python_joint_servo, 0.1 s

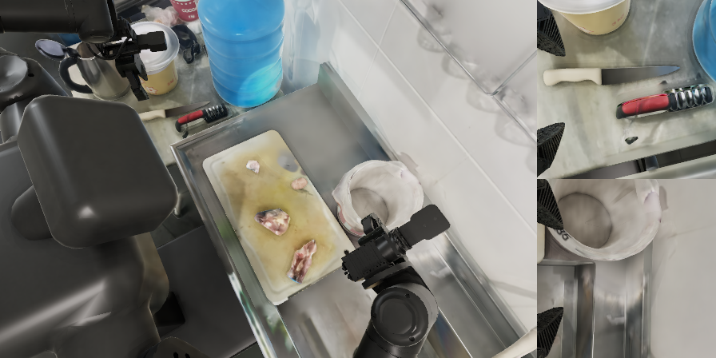R joints -31 -43 24 -113 -120 57 -81, 492 -213 333, 54 2 -84, 1 -100 -1, 85. L joints 85 61 62 -117 47 59 -26, 144 574 193, 5 -1 -100, -28 -96 0, 76. Camera 172 -211 1080, 18 33 -93, 88 -48 0
right.servo_j([-0.545, -0.752, 0.417, -1.969, -2.087, 0.996, -1.421])
right.gripper.move(0.085)
left.servo_j([1.490, 1.073, 1.088, -2.038, 0.814, 1.028, -0.461])
left.gripper.move(0.076)

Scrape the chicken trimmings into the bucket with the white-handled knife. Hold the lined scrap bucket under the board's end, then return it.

right.servo_j([-0.606, -0.720, 0.468, -1.914, -2.102, 0.983, -1.457])
right.gripper.move(0.084)
left.servo_j([1.491, 1.126, 1.011, -1.920, 0.800, 0.958, -0.467])
left.gripper.move(0.075)
